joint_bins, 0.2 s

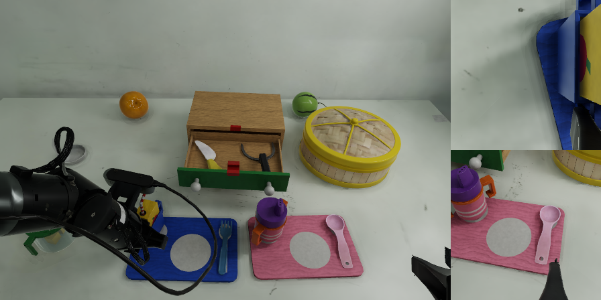R joints 19 24 -15 -9 31 12, 185 -252 171, 80 20 -57, 23 -97 -2, 44. L joints -25 93 -42 9 23 -17, 297 169 40, 32 -9 -94, -28 -96 0, 12. Camera 12 19 520, 74 -1 -67, -1 -100 1

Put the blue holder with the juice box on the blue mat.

106 162 118 155 111 93 116 128 129 127 128 129 128 84
